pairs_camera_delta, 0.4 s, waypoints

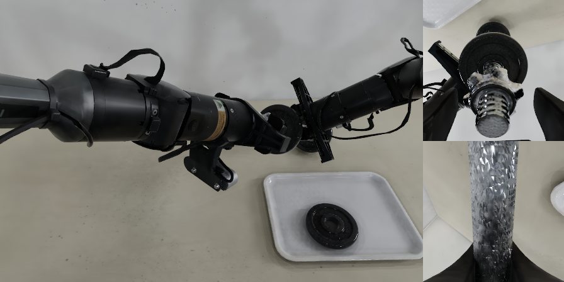R 135 -15 577, -77 36 53, 28 93 -23, 22. L 78 -28 474, 61 -1 80, -73 -41 55, 74. Camera 487, -2 -75 -66

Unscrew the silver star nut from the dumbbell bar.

R: grip=-22 | L: position x=-1 y=+4 z=-3 rotation rx=-20.4 ry=+1.0 rz=-26.1 grip=-33
